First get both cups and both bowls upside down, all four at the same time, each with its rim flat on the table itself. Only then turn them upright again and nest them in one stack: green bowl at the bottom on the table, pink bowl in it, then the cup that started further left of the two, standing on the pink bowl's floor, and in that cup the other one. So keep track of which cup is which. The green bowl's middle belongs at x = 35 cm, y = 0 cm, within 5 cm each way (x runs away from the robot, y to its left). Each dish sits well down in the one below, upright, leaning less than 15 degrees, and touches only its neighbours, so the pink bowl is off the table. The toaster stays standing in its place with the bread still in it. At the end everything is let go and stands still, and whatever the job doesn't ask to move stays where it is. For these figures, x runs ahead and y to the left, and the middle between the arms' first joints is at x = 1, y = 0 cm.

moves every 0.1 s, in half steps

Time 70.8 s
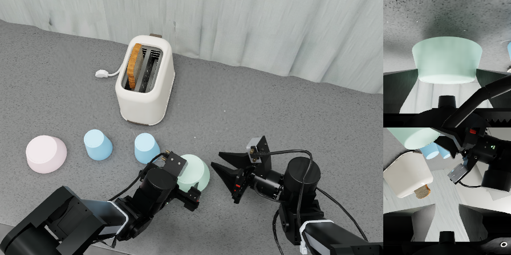C566 R521691317413515548451453426040 L503730317547568557417512554084

L501524498508506511490
L503518499507504508490
L503514499508504507490
L503514499506504506490
L503514499504504505490
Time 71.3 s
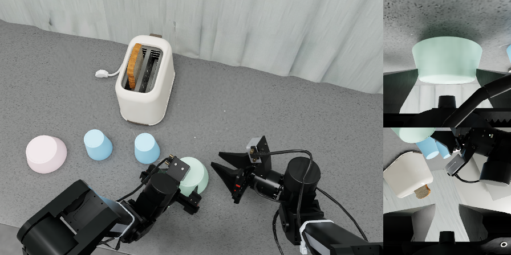C566 R521691317413515548451453426040 L503734317544568559418504557083

L503516499504504505490
L503510499
L503504499
hold
hold
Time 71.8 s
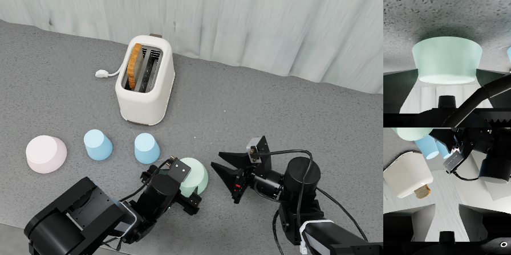C566 R521691317413515548451453426040 L503736317544568559419502558083

L502502496
L502502496
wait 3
L500510500503500499490
L500518500
L500518500
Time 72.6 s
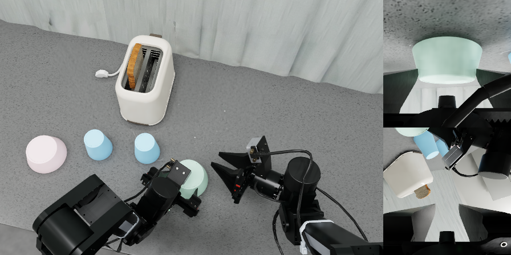C566 R521691317413515548451453426040 L503738317544567560419501558083

L501512503
L501508503
L500508500
L498506499500500500514
L498506499
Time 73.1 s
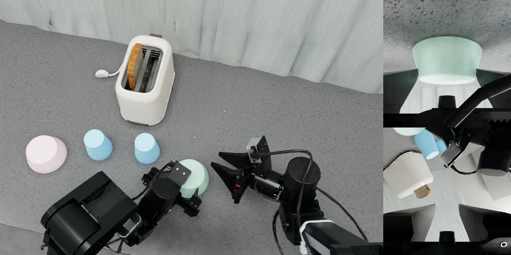C566 R521691317413515548451453426040 L504740317545566561419501558083

L496504498
L497504496
L497504496
L492486489
L487468482
L486456479
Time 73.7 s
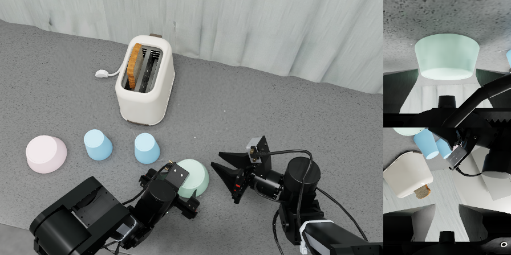C566 R521691317413515548451453426040 L502736315545566561419501559083

L485456478
L490476485
L497494494
L497504496
hold
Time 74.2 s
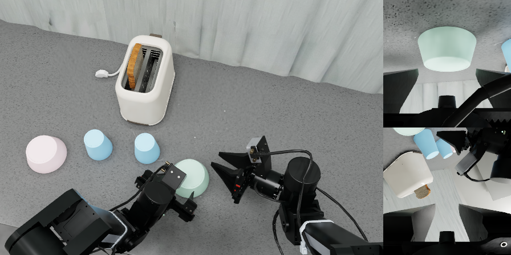C566 R521691317413515548451453426040 L500732313544566560419501559083

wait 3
L503512504
L505524507
L509530512499500502500
L511524517
L509520516
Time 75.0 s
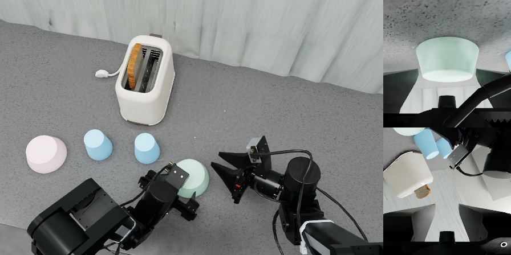C566 R521691317413515548451453426040 L502738315543568559419500559083

L504512509
L506504510
L509500514
L510500515
L508504511
